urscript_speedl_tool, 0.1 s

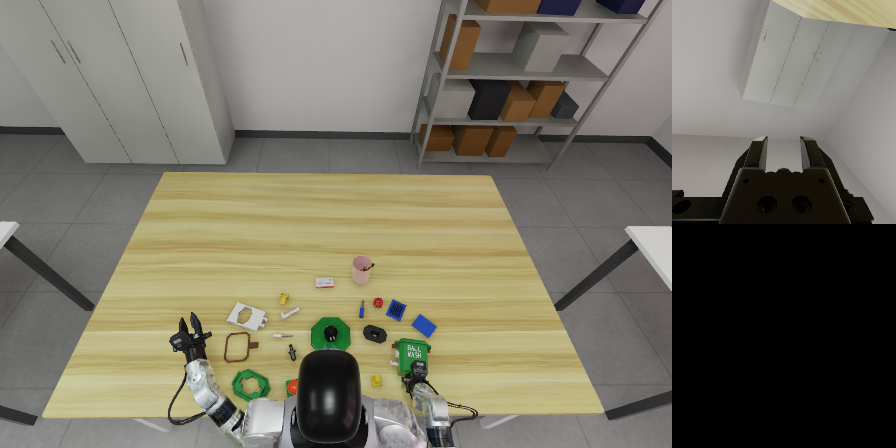R 267 1077 289, 7 84 53, -99 0 13, 30. L -403 894 396, -43 -7 90, -85 35 -39, 28. Camera 1116, 2 76 65, 100 -3 0

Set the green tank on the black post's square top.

speedl(in_tool([-0.035, -0.004, -0.057, 0.01, -0.03, 0.01]), a=5) # right
rq_move(255) # right
speedl(in_tool([0.166, -0.182, 0.034, 1.02, 0.53, -0.49]), a=5) # left
rq_move(191) # left
